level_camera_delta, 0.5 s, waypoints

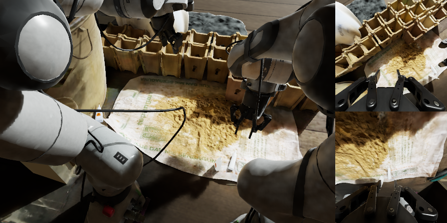R 259 711 455, -15 90 -41, 91 -3 -41, 45. L 0 527 717, 19 97 18, 67 1 -74, 55. Camera 845, -2 79 62, 100 2 0

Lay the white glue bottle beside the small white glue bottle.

R498491493499499504501 L500500500500500500499
